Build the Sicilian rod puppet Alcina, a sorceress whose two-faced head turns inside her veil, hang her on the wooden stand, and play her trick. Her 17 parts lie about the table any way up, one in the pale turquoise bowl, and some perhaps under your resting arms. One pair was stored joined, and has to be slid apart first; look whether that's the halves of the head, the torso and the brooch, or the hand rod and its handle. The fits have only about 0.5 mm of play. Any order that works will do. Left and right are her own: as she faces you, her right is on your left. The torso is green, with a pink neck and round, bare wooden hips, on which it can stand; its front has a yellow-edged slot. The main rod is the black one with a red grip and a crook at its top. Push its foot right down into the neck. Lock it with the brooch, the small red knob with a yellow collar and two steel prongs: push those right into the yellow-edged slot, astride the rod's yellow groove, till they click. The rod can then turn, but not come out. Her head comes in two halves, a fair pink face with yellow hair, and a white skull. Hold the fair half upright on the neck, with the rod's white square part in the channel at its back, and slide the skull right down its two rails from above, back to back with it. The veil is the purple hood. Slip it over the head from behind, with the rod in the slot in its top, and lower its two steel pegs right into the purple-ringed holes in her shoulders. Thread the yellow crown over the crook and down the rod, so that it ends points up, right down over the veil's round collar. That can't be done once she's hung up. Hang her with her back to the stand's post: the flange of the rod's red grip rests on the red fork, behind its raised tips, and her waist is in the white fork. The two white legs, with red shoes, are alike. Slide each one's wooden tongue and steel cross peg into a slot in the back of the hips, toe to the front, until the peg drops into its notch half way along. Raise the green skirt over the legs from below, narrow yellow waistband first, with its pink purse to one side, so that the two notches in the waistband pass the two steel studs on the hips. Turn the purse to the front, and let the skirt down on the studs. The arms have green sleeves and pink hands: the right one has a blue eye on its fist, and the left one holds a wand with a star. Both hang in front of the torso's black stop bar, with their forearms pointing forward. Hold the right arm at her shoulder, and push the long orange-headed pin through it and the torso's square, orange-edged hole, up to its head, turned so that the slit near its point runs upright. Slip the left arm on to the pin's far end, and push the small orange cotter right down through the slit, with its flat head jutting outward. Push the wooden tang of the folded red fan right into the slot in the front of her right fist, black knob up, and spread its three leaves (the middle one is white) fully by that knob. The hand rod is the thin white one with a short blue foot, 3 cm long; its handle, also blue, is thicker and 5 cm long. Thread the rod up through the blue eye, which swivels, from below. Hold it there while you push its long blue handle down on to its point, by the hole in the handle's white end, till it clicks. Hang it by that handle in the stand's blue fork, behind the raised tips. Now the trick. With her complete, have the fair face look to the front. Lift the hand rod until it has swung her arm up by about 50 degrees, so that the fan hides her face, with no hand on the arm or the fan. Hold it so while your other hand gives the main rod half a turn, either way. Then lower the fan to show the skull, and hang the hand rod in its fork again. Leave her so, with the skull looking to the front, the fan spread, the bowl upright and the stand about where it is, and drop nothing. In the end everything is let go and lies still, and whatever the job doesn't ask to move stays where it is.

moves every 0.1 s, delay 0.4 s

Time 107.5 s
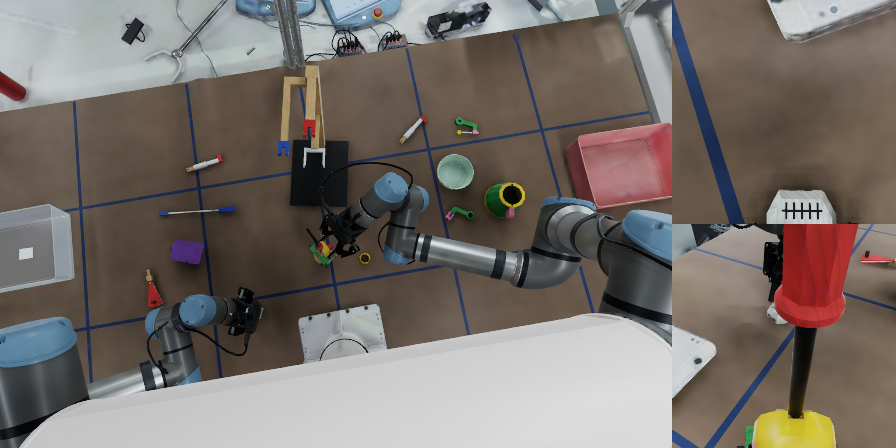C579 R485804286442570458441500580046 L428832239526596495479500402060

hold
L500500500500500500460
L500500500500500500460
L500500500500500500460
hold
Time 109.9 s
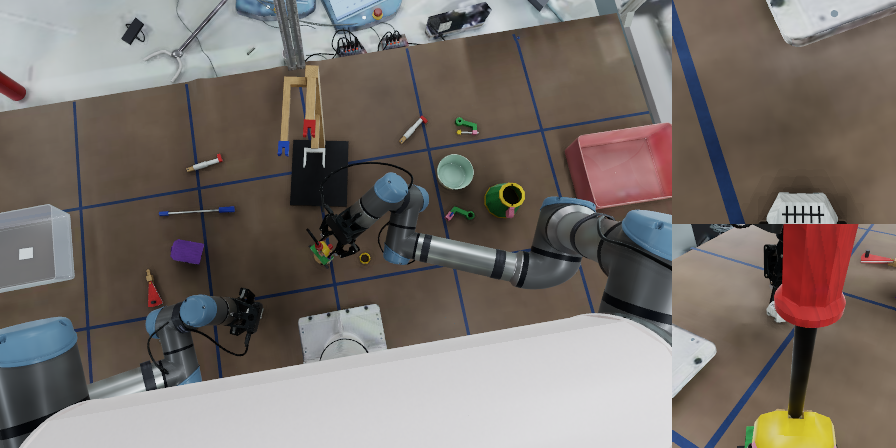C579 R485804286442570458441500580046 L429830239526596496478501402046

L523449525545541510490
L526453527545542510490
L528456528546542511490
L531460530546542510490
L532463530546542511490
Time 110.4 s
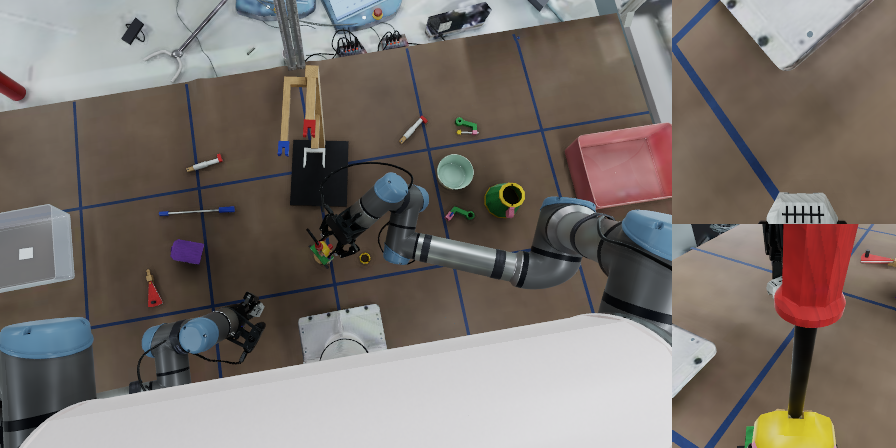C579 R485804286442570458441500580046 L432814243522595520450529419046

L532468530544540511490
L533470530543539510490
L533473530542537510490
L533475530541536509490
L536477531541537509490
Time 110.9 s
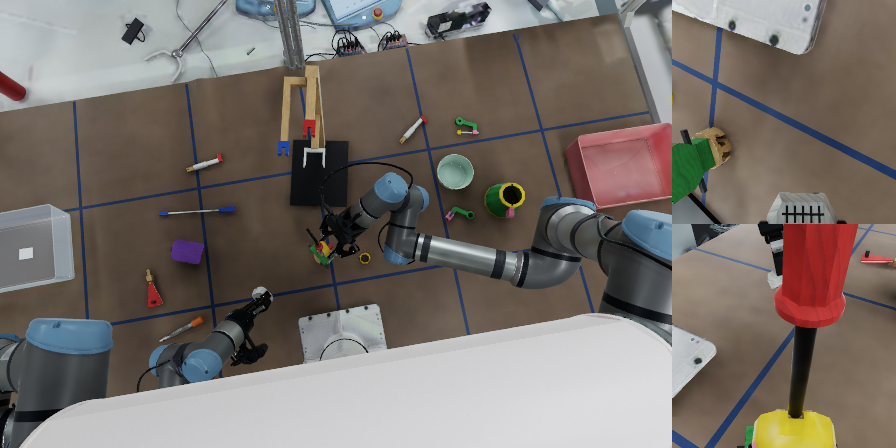C579 R485804286442570458441500580046 L441802252530580552419550469046

L537478534542537509490
L543479537543539509490
L547480539545540509490
L551482541544539509490
L553484542542537509490
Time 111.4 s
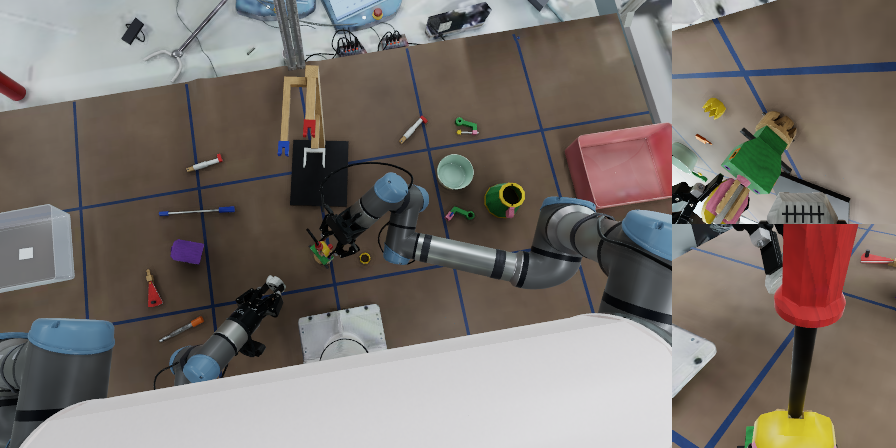C579 R485804286442570458441500580046 L452794261548557566414543525046

L550488539532527506490
L546492536522519504490
L538495531513511502490
L532497526507505501490
L521498518504502501490
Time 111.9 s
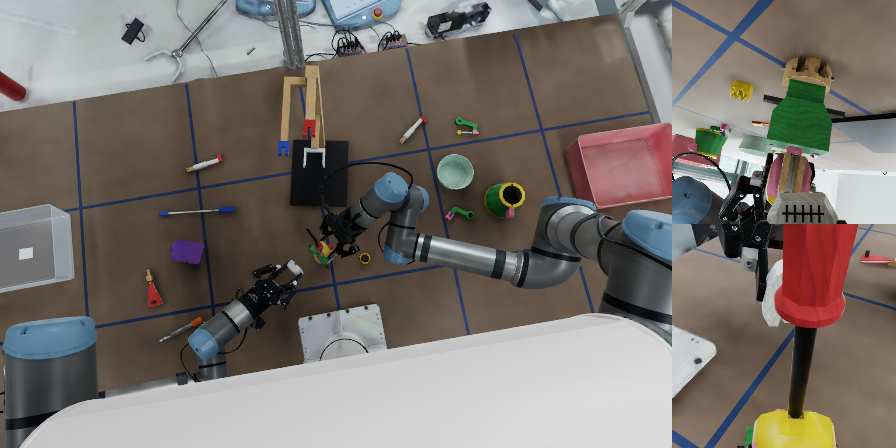C579 R485804286442570458441500580046 L465789271569536563429518568046

L513499512
L507500507
L503500504
L501500503
hold
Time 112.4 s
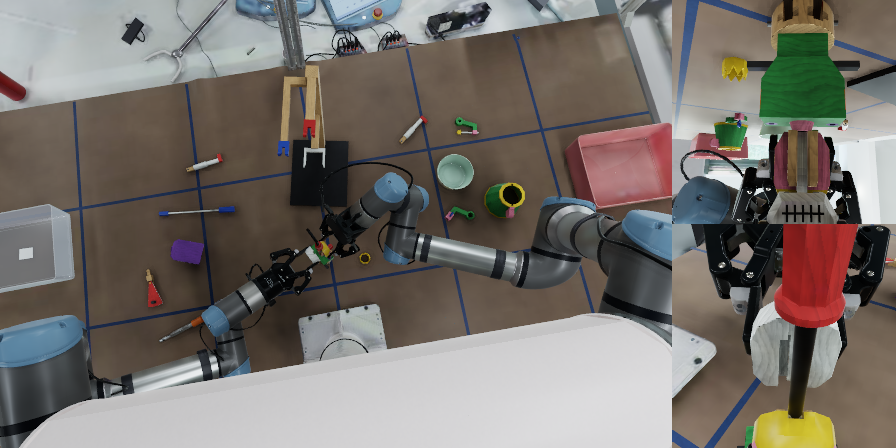C579 R485804286442570458441500580046 L478787281577527557440502580046

hold
hold
hold
hold
hold
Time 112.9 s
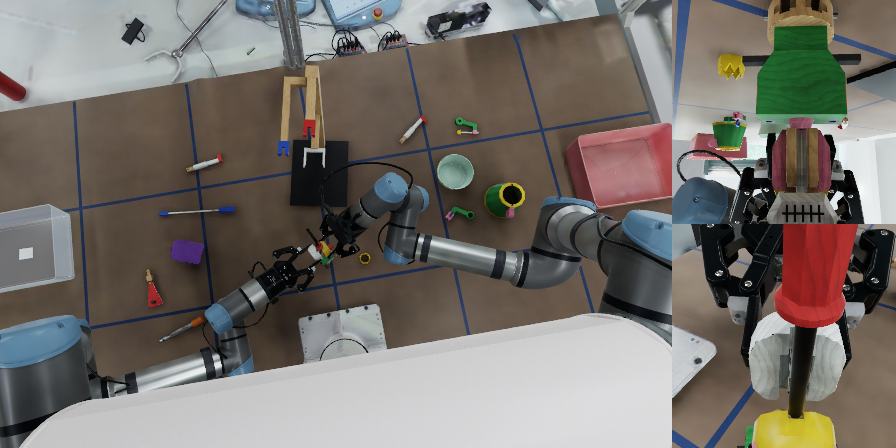C579 R485804286442570458441500580046 L480787282577527558440501580046

hold
L501500500
hold
L502500501
L503500502
L503500502
L503500502
L503500502
L502500502
L502500502
L502500502
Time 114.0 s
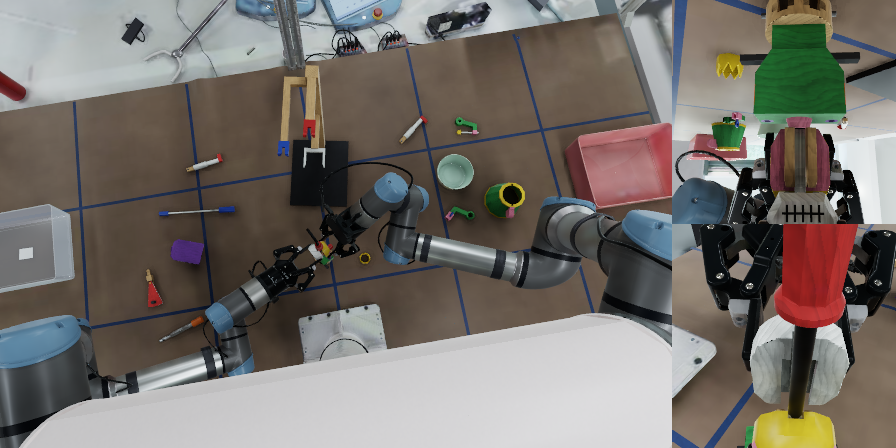C579 R485804286442570458441500580046 L480787283577527558440500580046

L502500502
L503500502
L502500502
L502500502
L502500502
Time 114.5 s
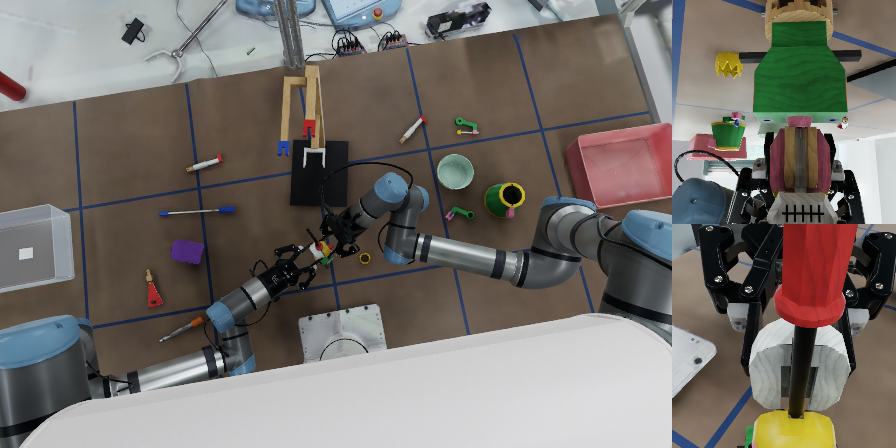C579 R485804286442570458441500580046 L481787283577527558440500580046

hold
L501501501
L500502500
L500502500
L500503500
L500503500
L500502500
L500503500
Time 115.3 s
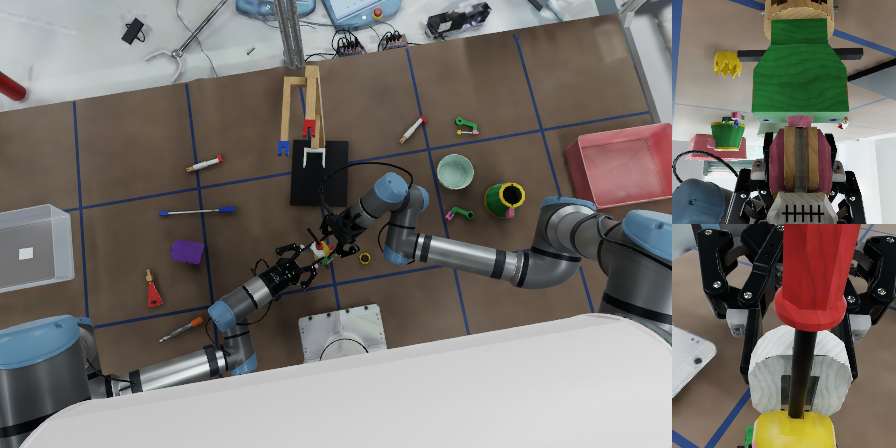C579 R485804286442570458441500580046 L482788284577527558440500580046

L500503500
L500502500
L500503500
L500503500
L500502500
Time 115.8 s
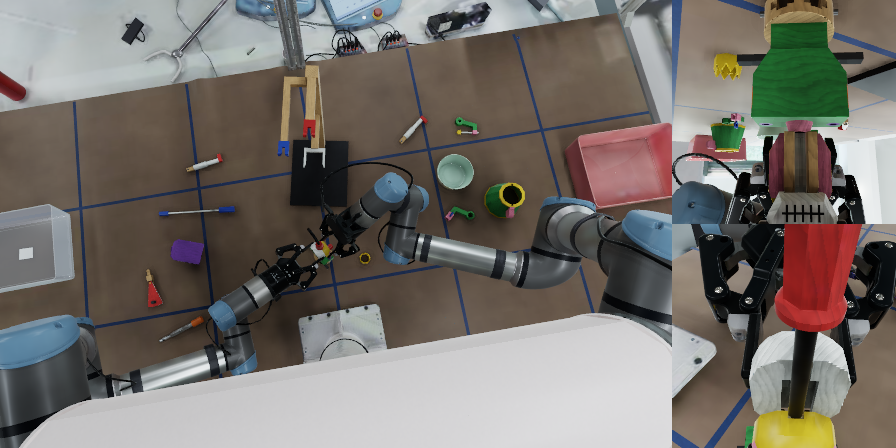C579 R485804286442570458441500580046 L482789284577527558440500580046

L500503500
L500503500
L500504500
L500504500
L500504500
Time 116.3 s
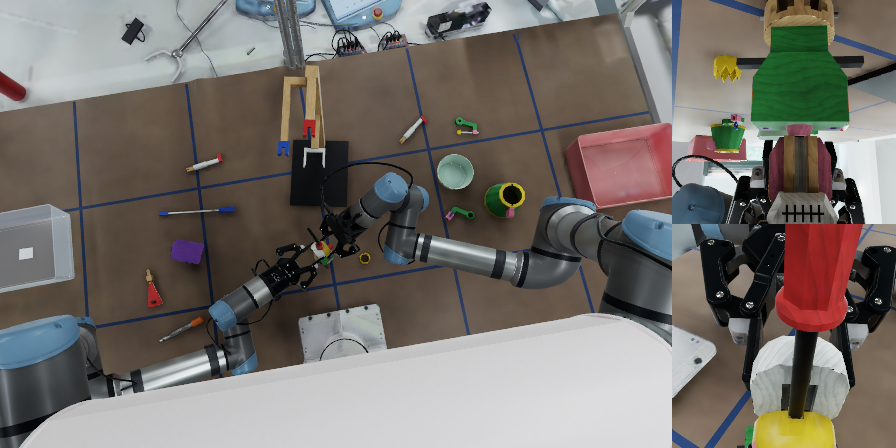C579 R485804286442570458441500580046 L482789284577527558440501580046

L500504500
L500504500
L500500500
hold
hold
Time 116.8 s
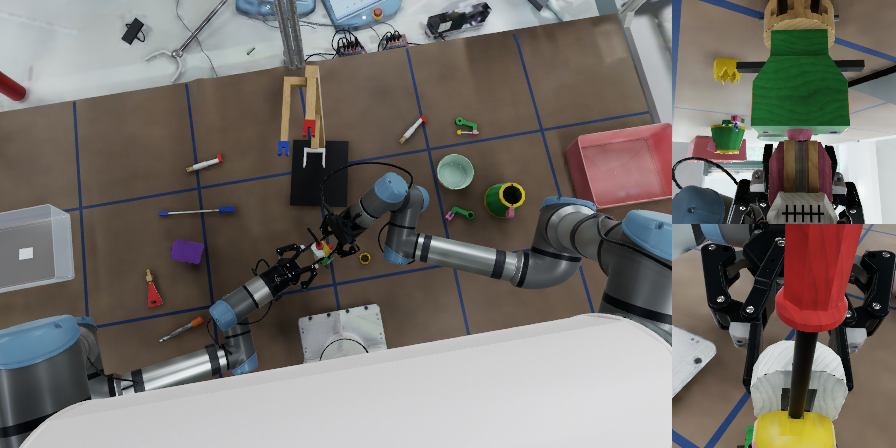C579 R485804286442570458441500580046 L482790284577527557440501580046

hold
L500501500
L499502499
L499503499
L499504499
L500507499
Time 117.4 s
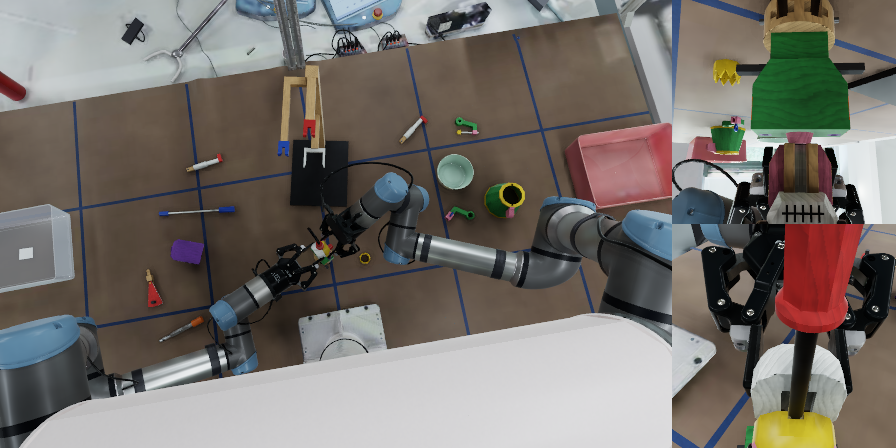C579 R485804286442570458441500580046 L482791284577527557440501580046

L500509499
L500511499
L500512499
L500513499
L500513499
L500513499
L500512499
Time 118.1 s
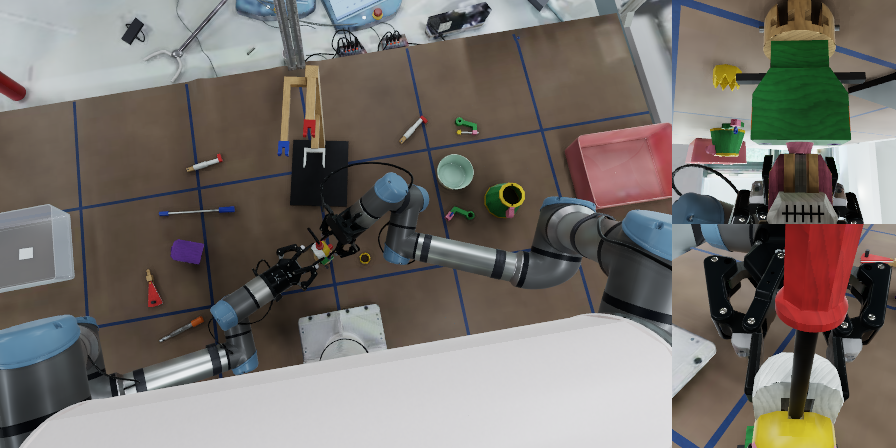C579 R485804286442570458441500580046 L482793284577527558440501580046

L500510499
L500508499
L500507499
L500506500
L500504500
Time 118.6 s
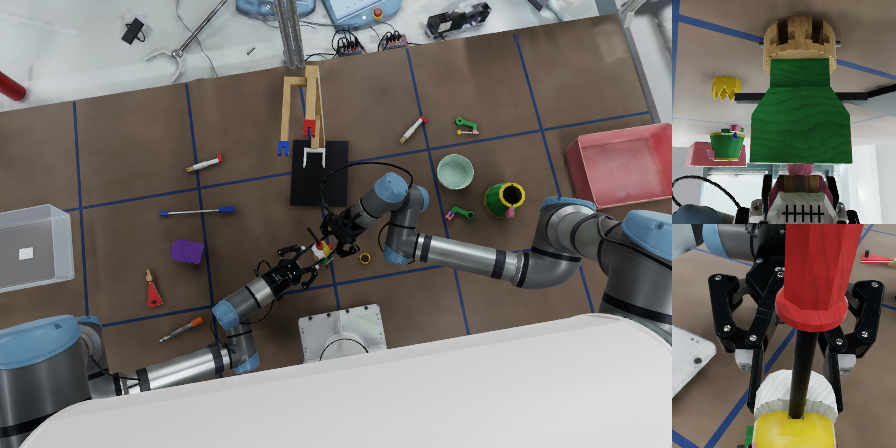C579 R485804286442570458441500580046 L482796284577527558440501580046

L500503500
L500503499
L500503499
L500502499
hold
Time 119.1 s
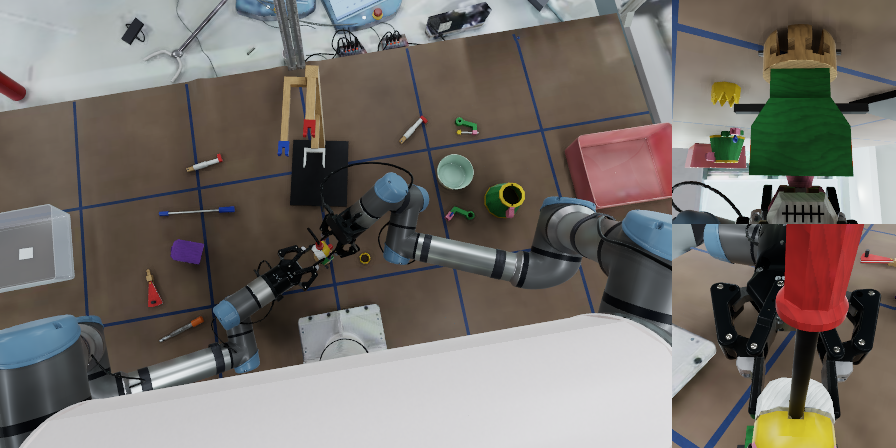C579 R485804286442570458441500580046 L482798284577527558440501580046

hold
hold
hold
hold
hold
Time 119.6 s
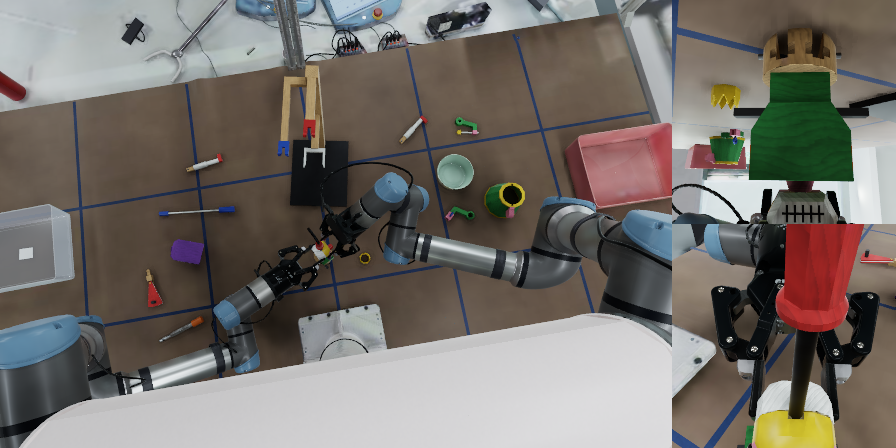C579 R485804286442570458441500580046 L482799284577527558440501580046

hold
L500500500500501500515
L500500500500501500515
L500500500500501500515
L500500500500501500515
L500500500500500500515
L499500501
L499500502
L499500502
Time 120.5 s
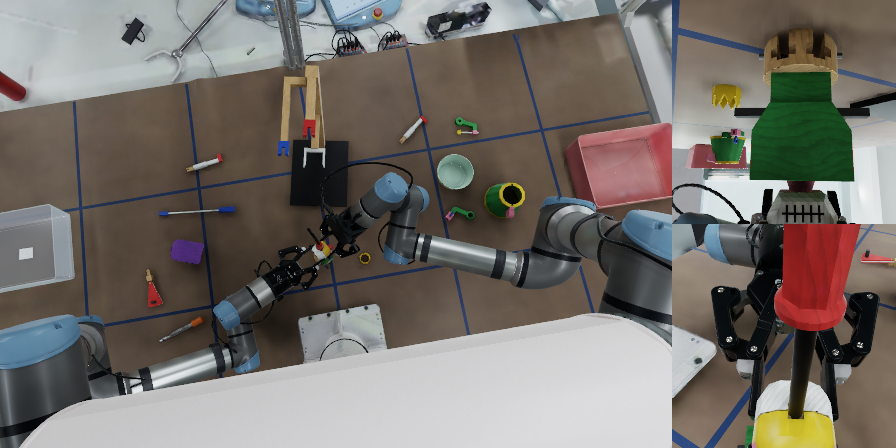C579 R485804286442570458441500580046 L482799283578527557441501580052

hold
hold
hold
hold
hold
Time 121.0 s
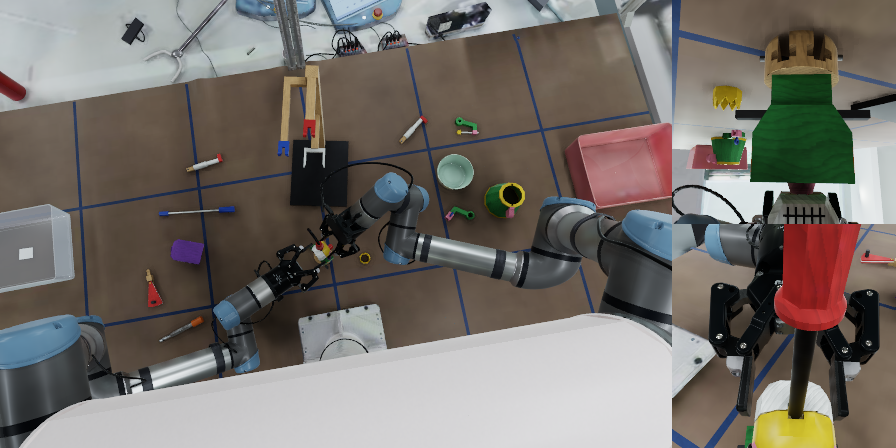C579 R485804286442570458441500580046 L482799284578527557441501580061

L494497495
L488494490
R500500501500500500514 L477490482
R500500501500500500514 L469488474
R504494504500500500514 L473490478
R509489507500500500514 L480492483
R517479513500500500513 L488495489
R523468518 L494497494
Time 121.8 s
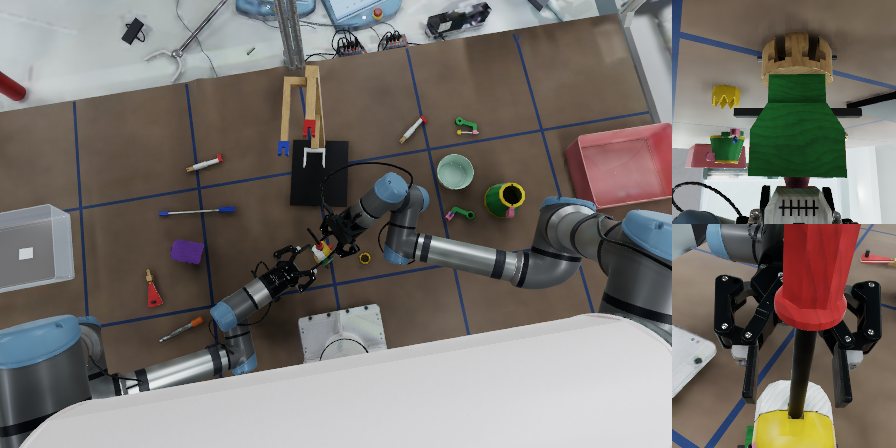C579 R485804286442570458441500580046 L480799283577526558440501580061

R519471515 L497499496
R514478512 L499500497
R508485507 L500500498
R504491504
R502493502
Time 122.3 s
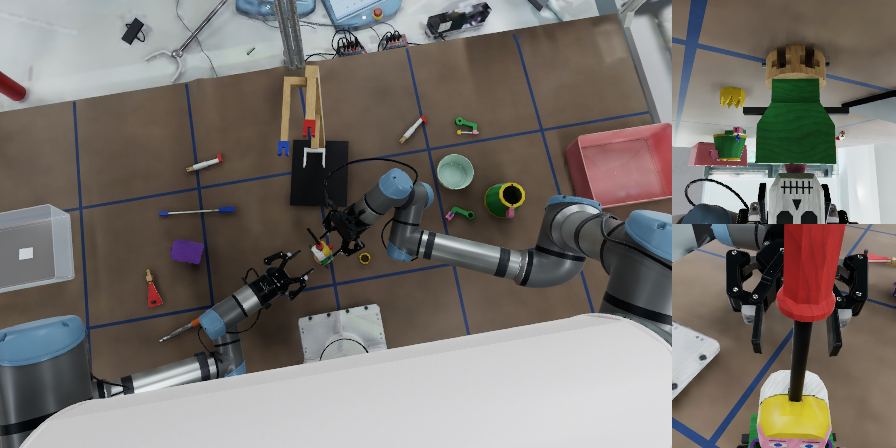C579 R489801288443570457441500581060 L473796278577526558440501580061

R500495501
R500496501
R499497500
hold
hold
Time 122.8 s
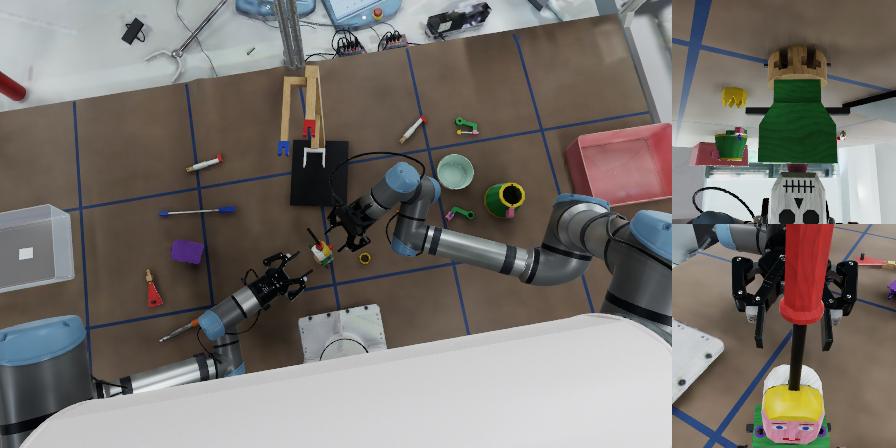C579 R492797291442570457441500581060 L473796277578526557440501580061

hold
hold
hold
hold
hold
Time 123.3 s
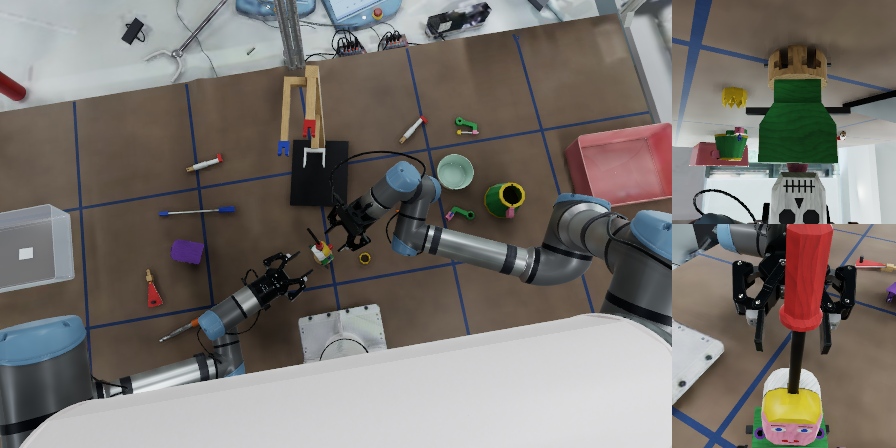C579 R492796291442570458441500580060 L473796277578526557440501580061

L487500502502501504521
L474500503503504507521
L451499505506507515521
L433498507508510521521
L417496509509513527513
L406494510509515532500
L400492510507517535500
L396490510506518537500
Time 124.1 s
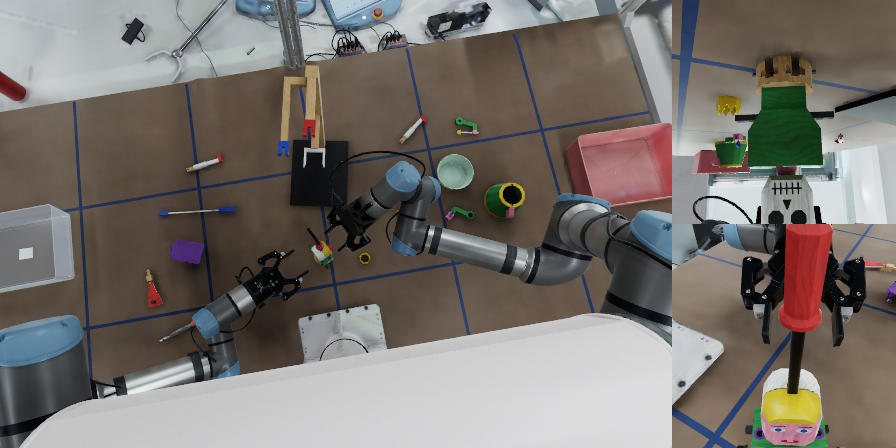C579 R492796291442570458441500580060 L468796278577530556443495582075

L395489510503519537500
L394489510501519537500
L393489509498519536500
L393489509495519536500
L393490508491518533500
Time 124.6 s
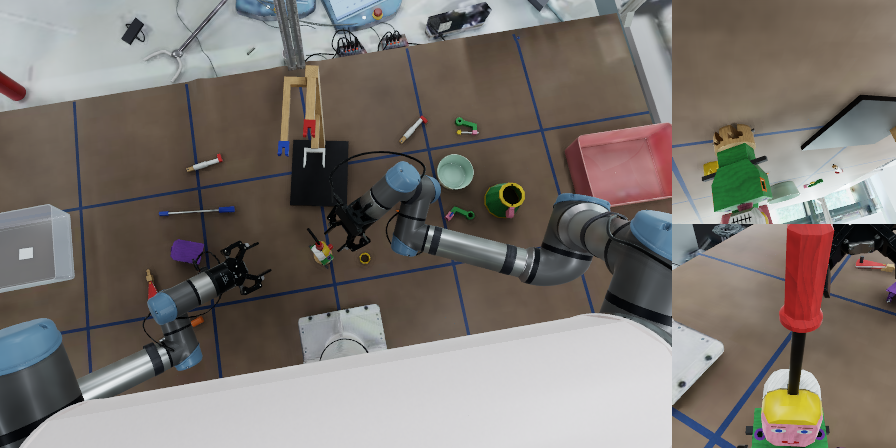C579 R491796291442570458441500580060 L440795282572550547462472588082

L393492508487517531500
L393496508483516527500
L393499507479515523500
L401514506475512516500
L410527506473510510500
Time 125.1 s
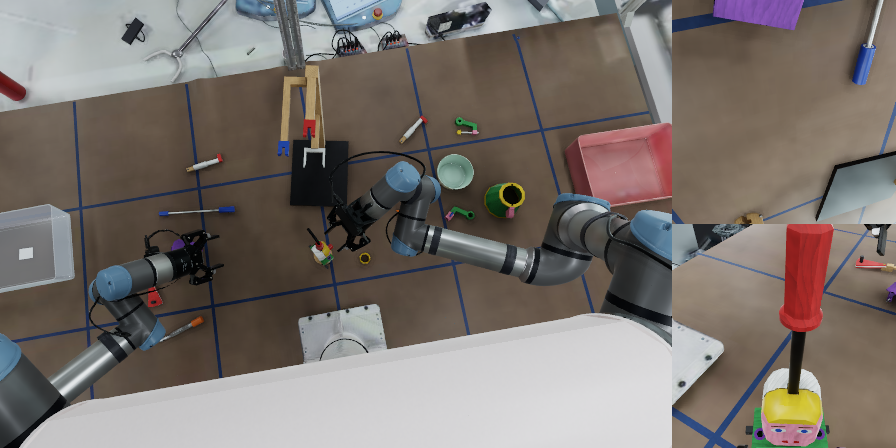C579 R491796291442570458441500580060 L408793285556576533494465593082

L437540504477506504500
L462549502482504501500
L481539501489502499500
L492528500494501499500
L497516500497501499500
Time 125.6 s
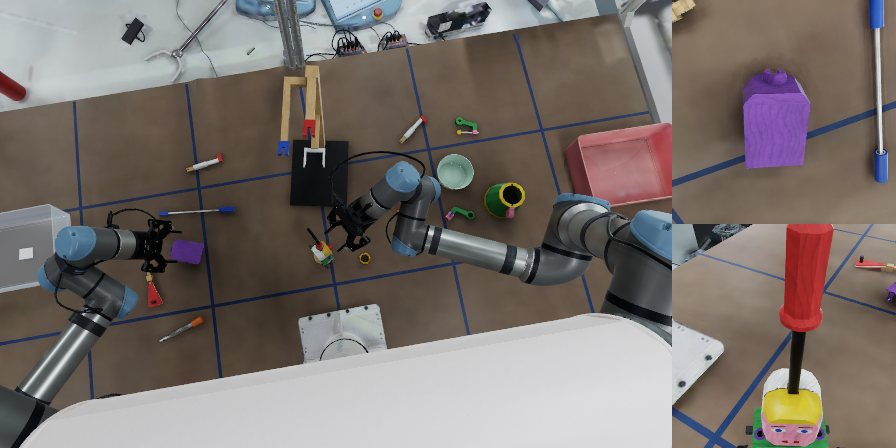C579 R491796291442570458441500580060 L377796288539592506514487598082

L500509499
L501504499
L501502499
hold
hold
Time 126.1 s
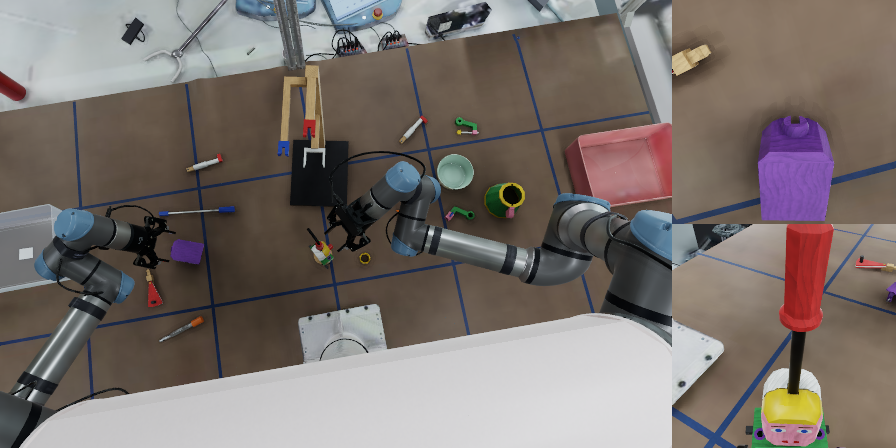C579 R491796291442570458441500580060 L370806288539592494516499599082

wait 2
L501505500
L503511500
L504517500
L504521500
L504523499
L503518499
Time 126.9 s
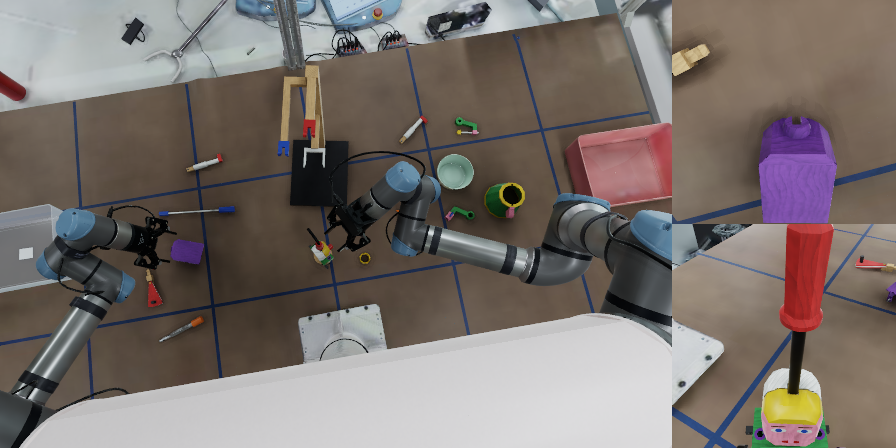C579 R491796291442570458441500580060 L370808288539592494517499599082

L503517499
L503516500
L503517500
L503517500499499501500
L503516500
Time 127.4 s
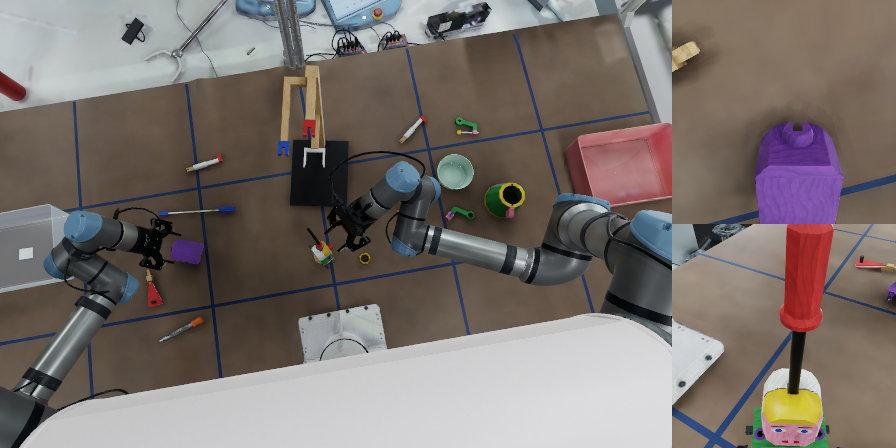C579 R491796291442570458441500580060 L371813288539592494517499599082

L503515500
L502511500
L502510500
L502509500
L503509500
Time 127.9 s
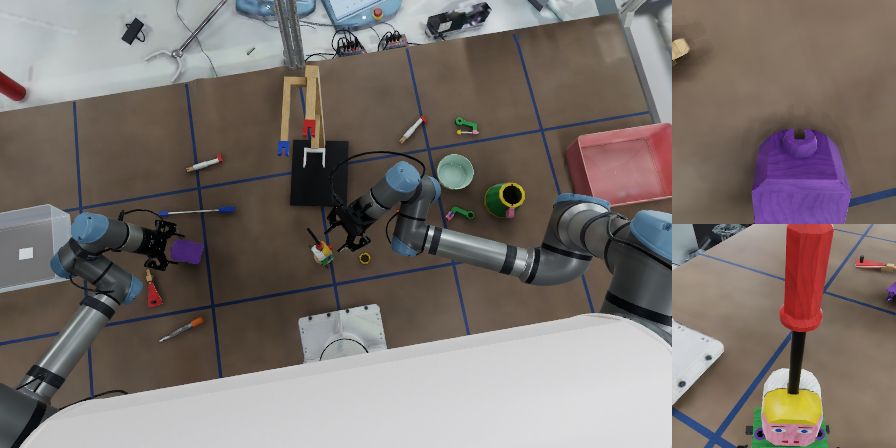C579 R491796291442570457441500580060 L372818287539592493517500599082

L503509500
L503508500
L502507500
L502507500
L502506500
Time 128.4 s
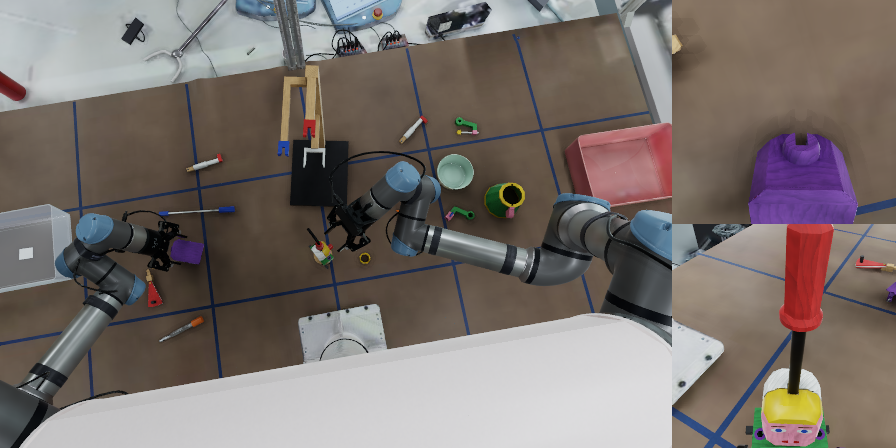C579 R491796291442570457441500580060 L373821287538592493517500599082

L502506500
L502505500
L501505500
L501504500
L501504500
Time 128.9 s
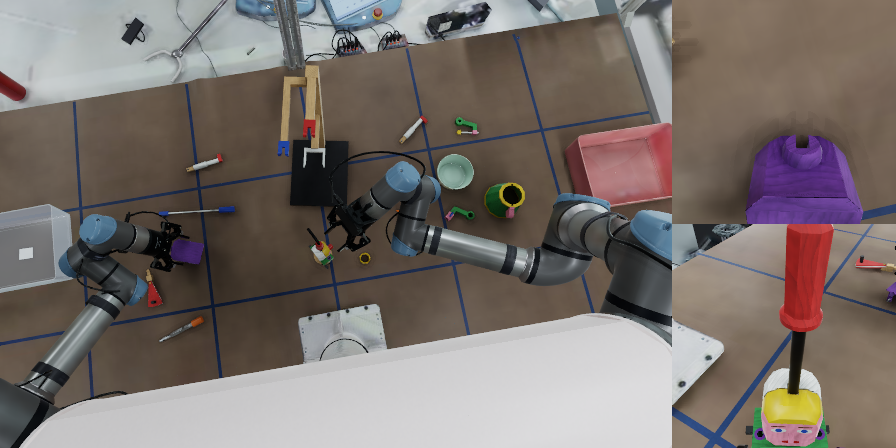C579 R491796291442570457441500580060 L374823287538592493517500599082

L501504500
L501504500
L501504500
L501504500
L501504500
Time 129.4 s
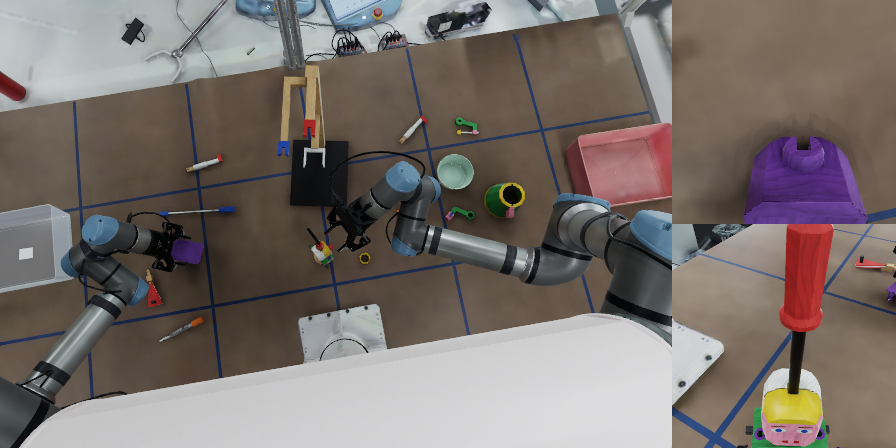C579 R491796291442570458441500580060 L375825287538592493517500599082

L501504500
L501504501
L501503501
hold
hold
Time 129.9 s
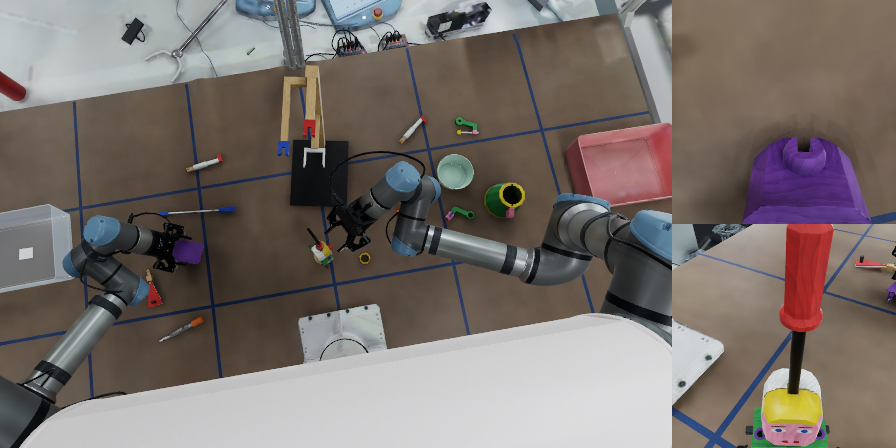C579 R491796291442570458441500580060 L375826287538592493517500599082

hold
L500500500500500500460
L500500500500500500460
L500500500500500500460
hold
